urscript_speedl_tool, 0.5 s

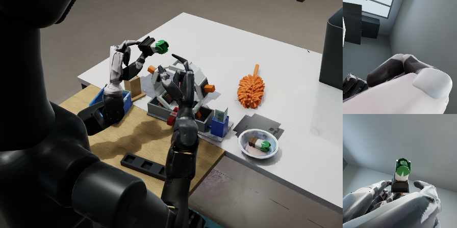R -18 505 798, -59 -75 29, 66 -25 70, 47, tips -14 82 169, -12 139 177, -20 99 121, -39 101 117, -57 106 111. L -88 489 854, 89 -41 21, -44 -89 9, 19, tips 8 103 163, 7 144 175, 24 114 117, 31 107 108, 55 106 110. Camera 834, -1 65 76, 100 2 0

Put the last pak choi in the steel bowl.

speedl(in_tool([-0.002, 0.001, 0.040, 0.02, 0.05, -0.05]), a=5) # right
rq_move(90) # right
set_thumb([0.000, 0.000, 0.000]) # right
set_index([0.000, 0.000, 0.000]) # right
set_middle([0.000, 0.000, 0.000]) # right
set_ring([0.000, 0.000, 0.000]) # right
set_little([0.000, 0.000, 0.000]) # right
speedl(in_tool([0.000, 0.004, 0.001, -0.01, 0.00, 0.01]), a=5) # left
rq_move(255) # left
set_thumb([0.000, 0.000, 0.000]) # left
set_index([0.000, 0.000, 0.000]) # left
set_middle([0.000, 0.000, 0.000]) # left
set_ring([0.000, 0.000, 0.000]) # left
set_little([0.000, 0.000, 0.000]) # left
